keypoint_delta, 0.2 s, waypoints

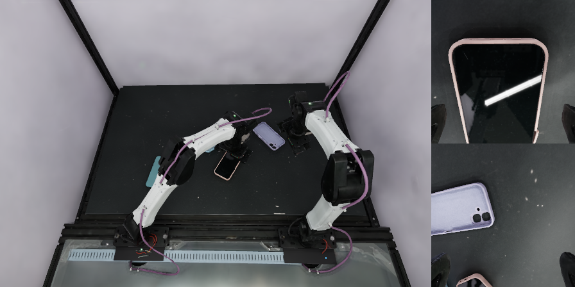R 271 815 497, -2 99 16, 40 16 -90, 93. L 47 900 479, 0 100 1, 86 0 -51, 93. Camera 940, -3 86 52, 100 3 0

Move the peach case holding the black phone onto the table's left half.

R500501500502501495499498503 L495521500504500497496501501
